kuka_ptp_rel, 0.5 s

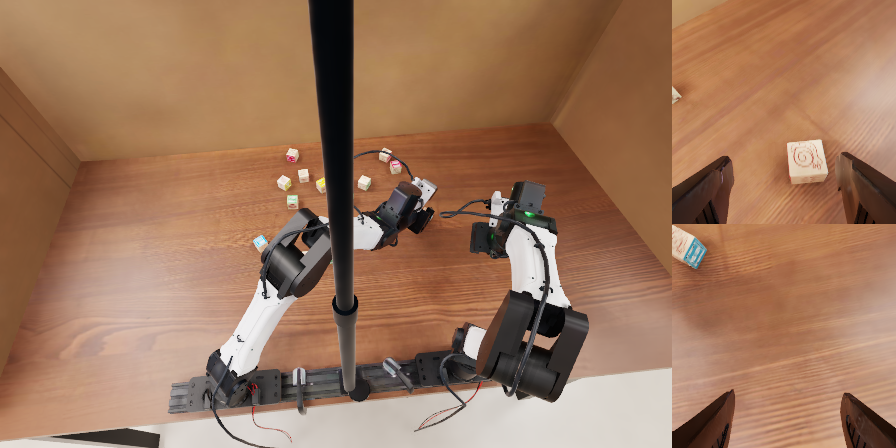R joints -27 67 45 -44 -6 -11, 247 -355 132, 42 -9 -90, -25 -97 -2, 60. L joints -52 136 93 13 -6 0, 411 -240 81, 61 -62 -50, -73 -68 -5, 59. Camera -166 21 901, 55 -3 -83, -10 -100 -3

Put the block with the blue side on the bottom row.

R: PTP_REL {A1 0.01, A2 0.14, A3 0.07, A4 0.13, A5 0.04, A6 0.01}
R: GRIP(59.8)
L: PTP_REL {A1 -1.07, A2 4.41, A3 2.31, A4 4.26, A5 -1.22, A6 -0.89}
L: GRIP(60.1)
